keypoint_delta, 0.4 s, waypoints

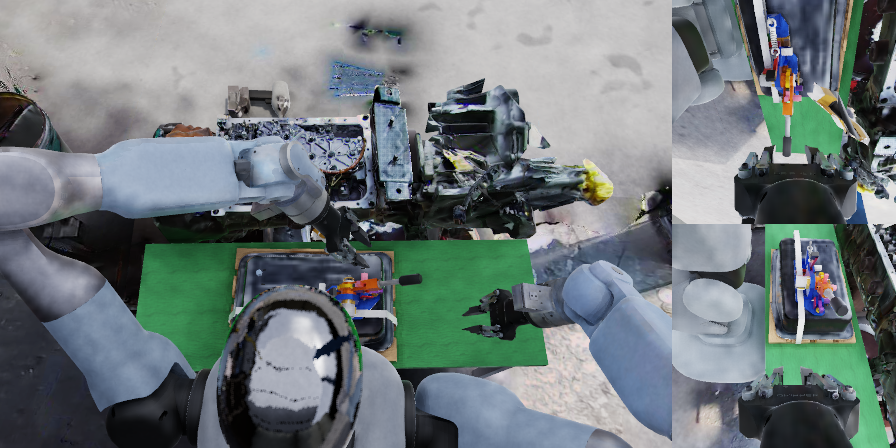R 273 1016 212, -45 89 4, 3 -4 100, 26. L 71 933 324, 56 81 -19, 12 15 98, 45. Camera 1726, 1 92 38, 100 -1 0

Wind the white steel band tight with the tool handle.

R500500500500500496500500505 L580548483500501504499500496
